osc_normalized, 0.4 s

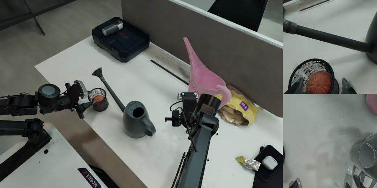R 458 -142 150, 36 39 -85, 68 -73 -5, 46. L 267 211 160, 86 -16 -48, -30 -92 -24, 44. Camera 134 -194 732, 43 36 -83, 66 -75 1

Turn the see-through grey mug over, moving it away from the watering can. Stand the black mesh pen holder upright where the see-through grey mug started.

[0.089, -0.050, -0.035, 0.025, -0.036, -0.203, -0.04, 0.009, -0.007, -0.029, 0.083, 0.068, -0.010, -0.04]
